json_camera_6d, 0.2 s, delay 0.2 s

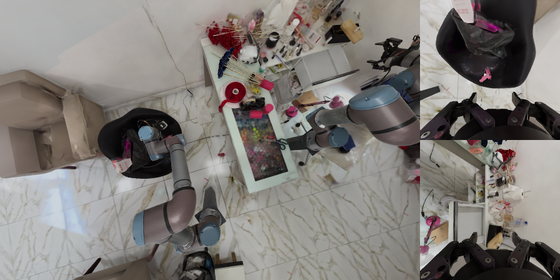R 951 -513 875, -22 -62 75, -21 -73 -66, 87. L -369 -42 1102, -9 -1 100, -29 -96 -4, 88. Camera 1114, 0 -10 -99
{"right": {"position": [0.951, -0.513, 0.875], "rotation": [-0.954, 0.298, -0.030, -0.205, -0.725, -0.657], "gripper": 0.087}, "left": {"position": [-0.369, -0.042, 1.102], "rotation": [-0.954, 0.289, -0.078, -0.287, -0.957, -0.039], "gripper": 0.088}}

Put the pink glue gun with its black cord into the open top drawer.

{"right": {"position": [0.951, -0.513, 0.874], "rotation": [-0.954, 0.298, -0.030, -0.206, -0.725, -0.657], "gripper": 0.087}, "left": {"position": [-0.373, -0.028, 1.274], "rotation": [-0.983, -0.182, -0.023, 0.180, -0.982, 0.064], "gripper": 0.088}}
